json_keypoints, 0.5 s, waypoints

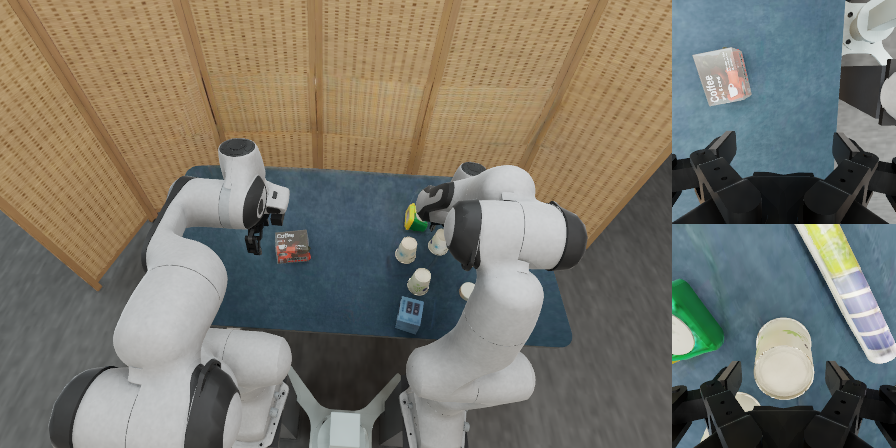R 509 -309 80, -1 1 -100, -62 -79 0, 75. L 322 247 300, -2 1 -100, -100 2 2, 85. Camera -195 23 1152, 56 3 -83, 6 -100 1
{"right": {"points": [510.5, -310.1, 200.3, 538.2, -271.9, 80.3, 480.0, -346.6, 80.4]}, "left": {"points": [324.3, 246.6, 419.5, 269.3, 248.6, 300.7, 374.1, 246.1, 298.4]}}

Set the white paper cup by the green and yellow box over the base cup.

{"right": {"points": [514.3, -310.1, 177.4, 536.9, -280.0, 57.2, 490.4, -340.7, 57.6]}}
